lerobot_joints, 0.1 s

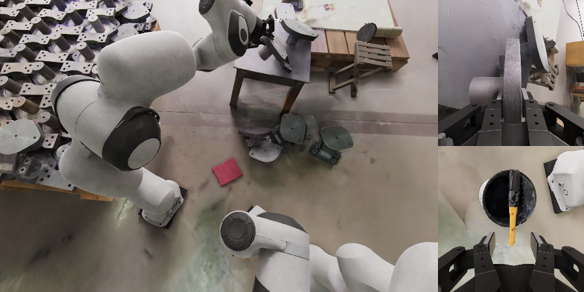R joints -52 27 144 -143 -8 104 75, -19 -40 278, -11 -29 -95, -32 -90 31, 47. L joints -7 3 -8 -111 -45 155 -67, 688 177 452, 61 -47 -64, 38 -53 75, 20. Camera 34 100 960, 31 14 -94, 40 -92 0
{"right_j1.pos": -51.9, "right_j2.pos": 27.2, "right_j3.pos": 143.9, "right_j4.pos": -143.0, "right_j5.pos": -7.8, "right_j6.pos": 103.7, "right_j7.pos": 75.1, "right_grip.pos": 55, "left_j1.pos": -6.8, "left_j2.pos": 2.7, "left_j3.pos": -8.3, "left_j4.pos": -111.5, "left_j5.pos": -44.8, "left_j6.pos": 155.5, "left_j7.pos": -66.9, "left_grip.pos": 23}

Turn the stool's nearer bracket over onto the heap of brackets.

{"right_j1.pos": -51.9, "right_j2.pos": 27.2, "right_j3.pos": 143.9, "right_j4.pos": -143.0, "right_j5.pos": -7.8, "right_j6.pos": 103.7, "right_j7.pos": 75.1, "right_grip.pos": 55, "left_j1.pos": -7.7, "left_j2.pos": 5.2, "left_j3.pos": -8.0, "left_j4.pos": -101.6, "left_j5.pos": -26.9, "left_j6.pos": 149.5, "left_j7.pos": -82.6, "left_grip.pos": 0}
